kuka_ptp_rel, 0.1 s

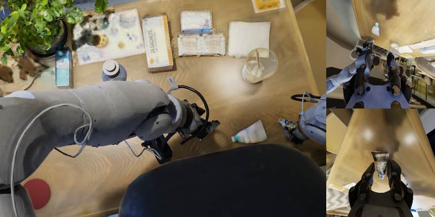R joints -35 -4 -5 -119 144 -4 -55, 201 -387 36, -2 -10 -100, -71 70 -6, 35. L joints -35 -92 50 -106 138 8 4, 270 -108 199, -11 -56 -82, 91 28 -31, 39. Camera 187 20 1059, 16 -4 -99, -22 -97 0

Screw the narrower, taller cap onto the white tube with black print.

R: PTP_REL {A1 -0.06, A2 -0.12, A3 -0.04, A4 0.22, A5 0.05, A6 0.10, A7 0.12}
R: GRIP(23.9)
L: PTP_REL {A1 0.01, A2 0.00, A3 0.01, A4 0.21, A5 -0.03, A6 0.24, A7 0.22}
L: GRIP(39.7)
